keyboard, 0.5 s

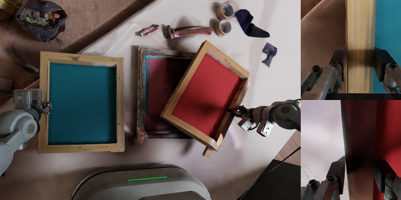R 675 829 3, -5 100 6, -84 -7 53, 35. L -205 877 41, 1 96 27, 100 -1 2, 32. Camera 940, 28 96 7, 96 -28 0

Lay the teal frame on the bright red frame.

R> a92 f1 w52 q23 x35 L> x32
